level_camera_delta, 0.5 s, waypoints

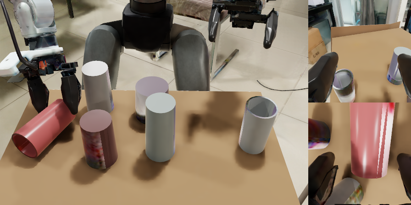R -183 410 456, 13 87 -47, -84 35 41, 75. L 134 262 462, -27 14 -95, -96 5 28, 75. Camera 374, 0 66 76, 100 1 0

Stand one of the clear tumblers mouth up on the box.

R498508496500501501500 L500500500
